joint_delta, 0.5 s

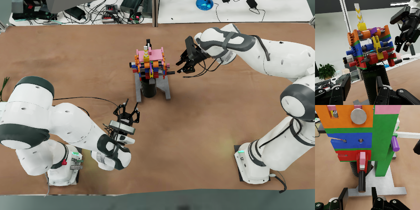R joints 49 5 -18 -128 60 135 -107, 445 -119 235, -7 68 -73, 100 10 0, 45. L joints -59 15 -34 -161 112 78 -155, 247 134 214, 92 -36 15, -31 -92 -26, 44. Camera -177 3 1172, 39 0 -92, -1 -100 0

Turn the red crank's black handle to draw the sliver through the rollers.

R504550522521544522476499 L500500500500500500500501
